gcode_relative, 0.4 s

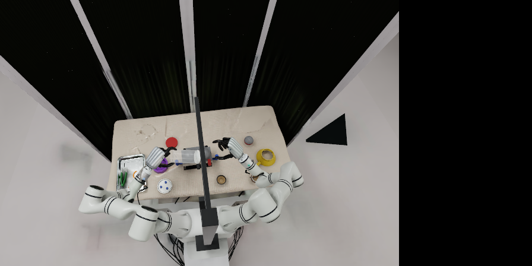R 339 -90 312, -9 99 -9, 48 12 87, 90, tips -22 70 140, -32 145 150, -43 76 115, -55 77 96, -72 81 90. L 337 133 288, 6 -93 -35, 58 -26 77, 73, tips 14 75 135, 30 134 155, 28 82 89, 43 83 79, 60 85 70. Camera -151 24 1340, 51 -3 -86, -9 -100 -2

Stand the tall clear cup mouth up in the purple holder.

T1 G91 G1 X0.0 Y0.0 Z0.0 A0.0 B0.0 C0.0 S96.5
T2 G91 G1 X9.8 Y22.1 Z-8.5 A15.4 B-5.6 C-2.4 S55.6
